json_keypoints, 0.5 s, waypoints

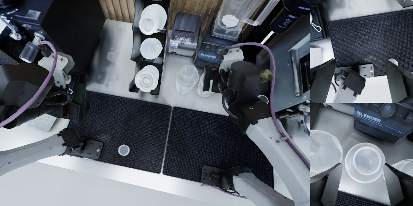R 356 -178 178, 83 21 -51, 29 -95 8, 72. L 128 254 281, 63 -9 -77, -15 -99 -1, 86. Camera 17 -15 740, 31 7 -95, 21 -98 0
{"right": {"points": [256.0, -203.4, 239.3, 342.4, -134.0, 174.2, 369.5, -221.9, 181.9]}, "left": {"points": [52.4, 264.2, 373.6, 119.6, 200.9, 280.3, 135.6, 306.1, 281.2]}}

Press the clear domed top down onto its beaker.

{"right": {"points": [267.5, -203.5, 242.9, 356.1, -133.8, 181.4, 382.6, -221.0, 188.8]}, "left": {"points": [52.5, 264.1, 373.6, 119.7, 200.7, 280.3, 135.7, 306.2, 281.1]}}
